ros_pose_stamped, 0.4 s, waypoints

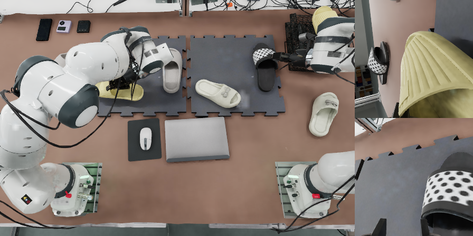R 551 -410 169, 52 54 -67, 15 -82 -55, 41. L 421 374 125, -29 86 -43, -1 -45 -89, 4. Camera -44 24 1036, 32 2 -95, 0 -100 -2
right_pose: {position: {x: 0.5508, y: -0.4103, z: 0.1693}, orientation: {x: -0.913, y: 0.009, z: -0.280, w: 0.297}}
right_gripper: {position: 0.0414}
left_pose: {position: {x: 0.4214, y: 0.3738, z: 0.1253}, orientation: {x: -0.842, y: -0.071, z: 0.126, w: 0.520}}
left_gripper: {position: 0.0037}

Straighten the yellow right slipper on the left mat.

right_pose: {position: {x: 0.5493, y: -0.4103, z: 0.1710}, orientation: {x: -0.914, y: 0.014, z: -0.274, w: 0.298}}
right_gripper: {position: 0.0417}
left_pose: {position: {x: 0.4219, y: 0.3774, z: 0.1503}, orientation: {x: -0.836, y: -0.061, z: 0.133, w: 0.530}}
left_gripper: {position: 0.0003}
